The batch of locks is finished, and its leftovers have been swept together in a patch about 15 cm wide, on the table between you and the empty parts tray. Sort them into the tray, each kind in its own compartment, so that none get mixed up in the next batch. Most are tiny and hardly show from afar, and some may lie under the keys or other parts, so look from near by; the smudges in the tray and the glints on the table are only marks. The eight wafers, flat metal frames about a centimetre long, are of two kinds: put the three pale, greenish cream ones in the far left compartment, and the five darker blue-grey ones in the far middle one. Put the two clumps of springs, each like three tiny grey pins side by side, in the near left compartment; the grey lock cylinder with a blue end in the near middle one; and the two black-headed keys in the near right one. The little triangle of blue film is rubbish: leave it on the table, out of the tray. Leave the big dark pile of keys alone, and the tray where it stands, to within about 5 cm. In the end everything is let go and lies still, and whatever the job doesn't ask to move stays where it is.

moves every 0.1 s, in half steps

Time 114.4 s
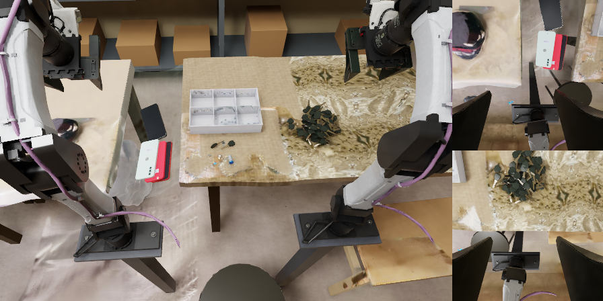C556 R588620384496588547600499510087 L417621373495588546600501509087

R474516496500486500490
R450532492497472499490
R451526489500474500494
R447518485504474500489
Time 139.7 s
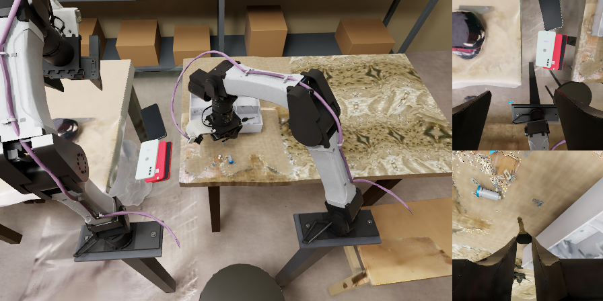C556 R508682382500600495445504584020 L417621373495588546600501509087

R545420589510538507500
R536448574511532504500
R536472569505532497500
R544478566499534494500
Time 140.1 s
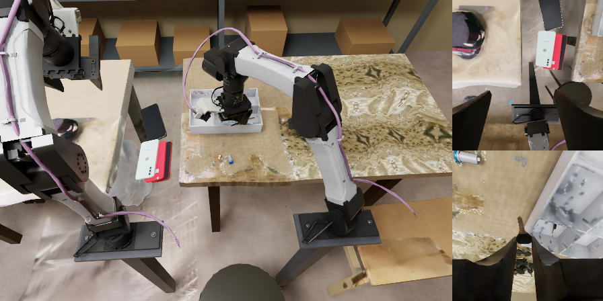C556 R516675391499600492461507592020 L417621373495588546600501509087

R534476564505528497500
R542482571505532497500
R545488569505536496500
R534490559505528497500
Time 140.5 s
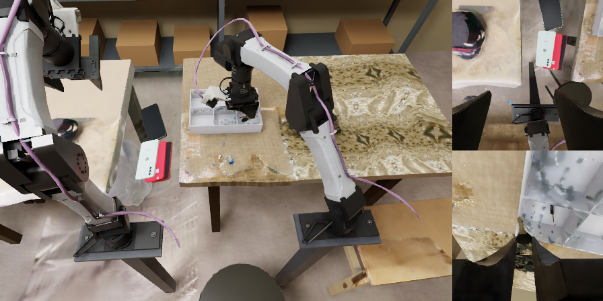C556 R525677400501599484480516597020 L417621373495588546600501509087

R524510546507524497500
R508516532509518496500
R502520528510516498500
R503516525510514498500
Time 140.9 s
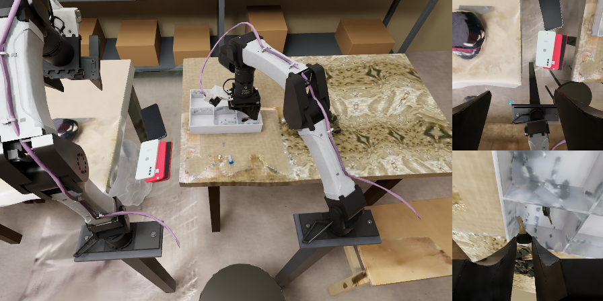C556 R526683402501598481489519598020 L417621373495588546600501509087

R505514520509510496500
R503512516509506496500
R502512514509502496500
R501508513509502496500
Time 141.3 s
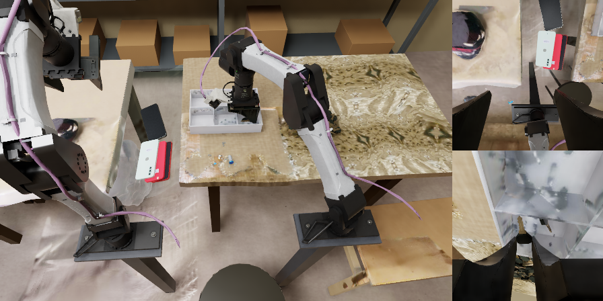C556 R526687402501598480491520598020 L417621373495588546600501509087

R500506513512500497500
R498506514512500497500
R496502511512498497500
R495496513512498497500
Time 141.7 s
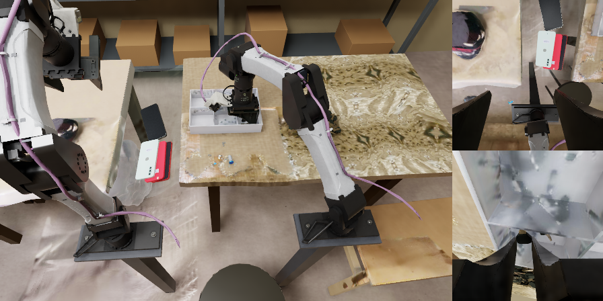C556 R526690402501598480492520598020 L417621373495588546600501509087

R498490514512500497514
R497484517512500497500
R499484516512500497500
R497486517513498499491
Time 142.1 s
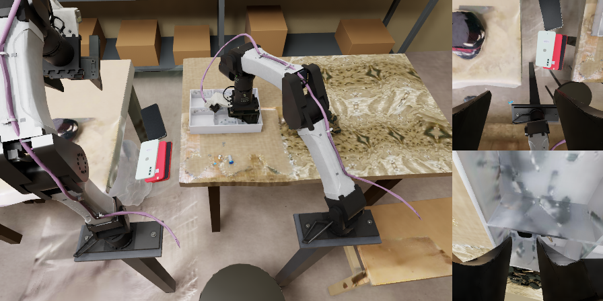C556 R526691402501598480492520598031 L417621373495588546600501509087

R496486520513498499494
R498484514512498497494
R500484513510500498500
R499484512508500498500
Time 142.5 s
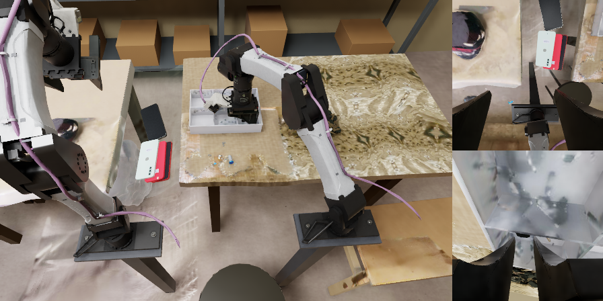C556 R526691402503598482492518598024 L417621373495588546600501509087

R499486512507500501500
R498486510505500502500
R497488508
R498488505
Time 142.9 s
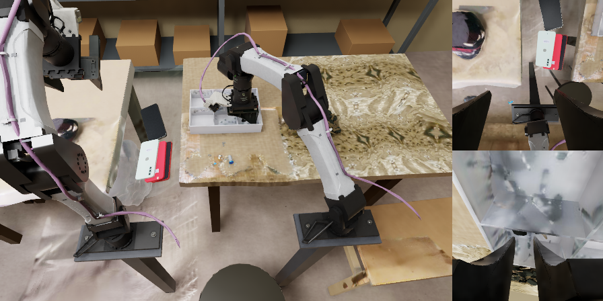C556 R526690403503599484492516598024 L417621373495588546600501509087

R499492503
R500494500
R500494500
R500494500
R498494501
R498494501
R498494501
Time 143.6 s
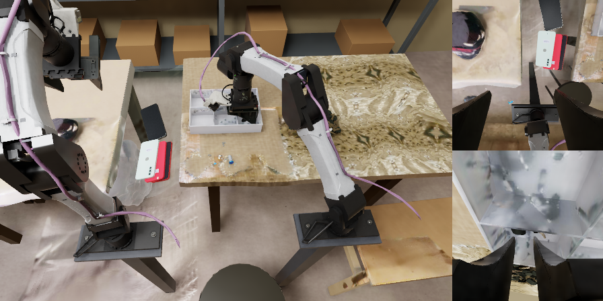C556 R526690404502599485492516598024 L417621373495588546600501509087

R500496500
R499496498
R499496498
hold
hold
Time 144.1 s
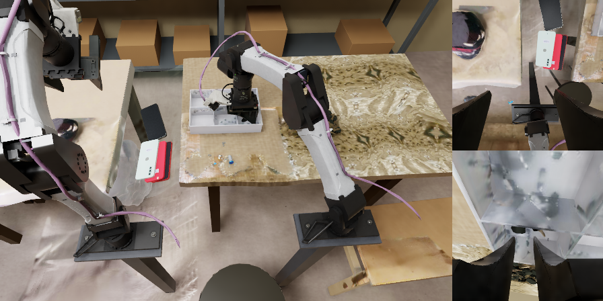C556 R526689404502599485492515599024 L417621373495588546600501509087

hold
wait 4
R498464501506500504500
R497426503510500507500
R497412503511516506500
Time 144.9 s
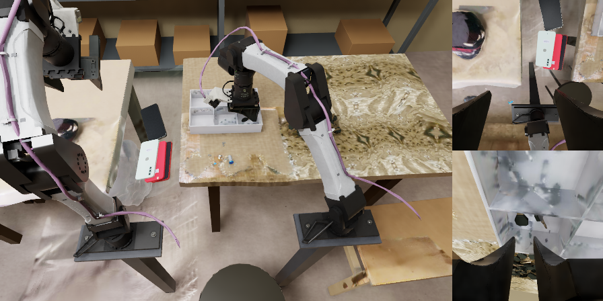C556 R526683404501599487492513599024 L417621373495588546600501509087

R493416508511532506500
R489436494508544503500
R486452480504552500500
R479470464502554499500
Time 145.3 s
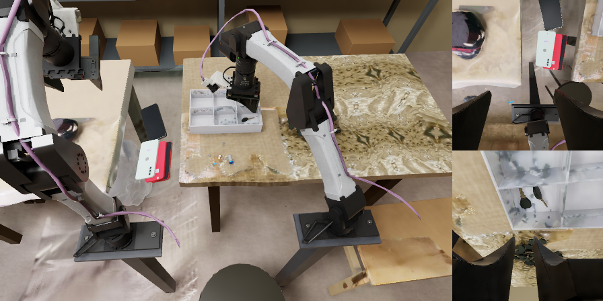C556 R525673403497600491512509599024 L417621373495588546600501509087

R470476454503556501500
R466486445502556499500
R468500440499558498500
R470510439498560496500
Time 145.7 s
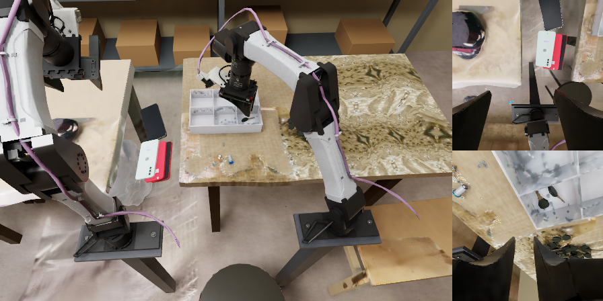C556 R520669395495600495537506593024 L417621373495588546600501509087

R474514439498560496500
R472510440498560496500
R475508441498560496500
R474508444500562496500
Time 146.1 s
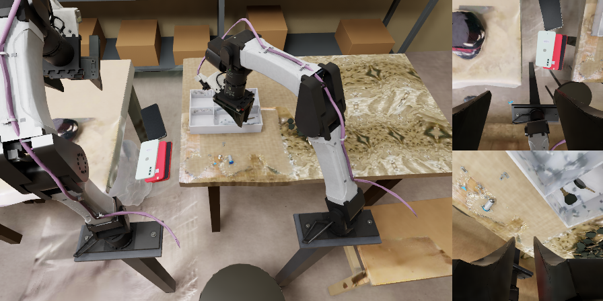C556 R514670385493600497561507579024 L417621373495588546600501509087

R477510445500562496500
R475514446500560496500
R476516447500560496500
R478528453501560493500
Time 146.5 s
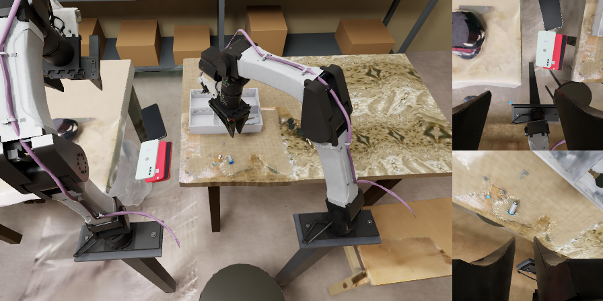C556 R509671375492600499580508560024 L417621373495588546600501509087

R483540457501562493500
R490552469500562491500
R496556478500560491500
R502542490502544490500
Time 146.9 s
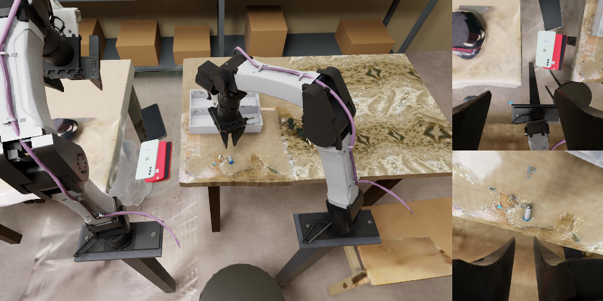C556 R506677370493600500593507535024 L417621373495588546600501509087

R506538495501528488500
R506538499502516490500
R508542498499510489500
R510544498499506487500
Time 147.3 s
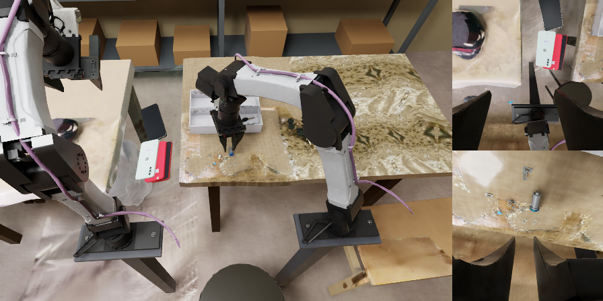C556 R506680369494600501596506527024 L417621373495588546600501509087

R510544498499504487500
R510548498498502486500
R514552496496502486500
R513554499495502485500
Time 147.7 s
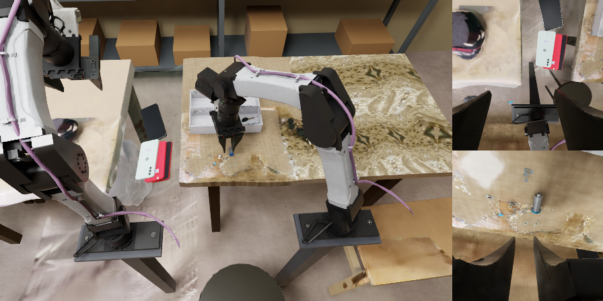C556 R505681369493600501596506526024 L417621373495588546600501509087

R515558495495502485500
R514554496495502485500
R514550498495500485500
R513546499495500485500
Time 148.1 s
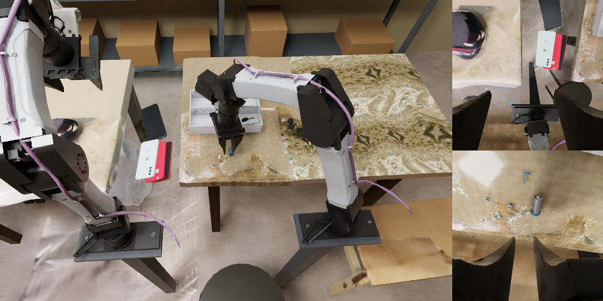C556 R505683369494600501597505525024 L417621373495588546600501509087

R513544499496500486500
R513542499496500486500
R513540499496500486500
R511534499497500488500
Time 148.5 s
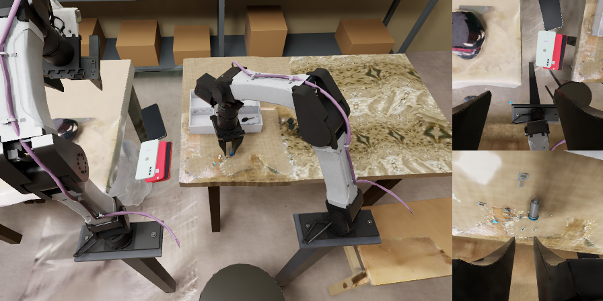C556 R506686368498600499597502525024 L417621373495588546600501509087

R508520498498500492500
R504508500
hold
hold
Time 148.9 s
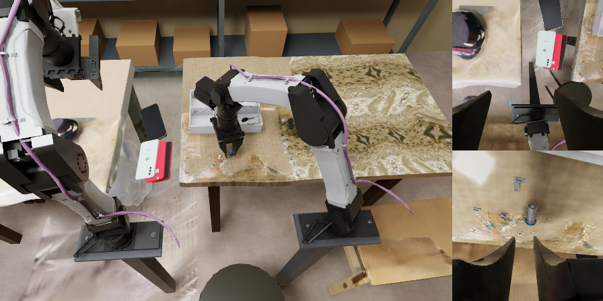C556 R507688369500600499597500525024 L417621373495588546600501509087

hold
R502484504500506500500
R502468510500512500500
R501466530501516502500
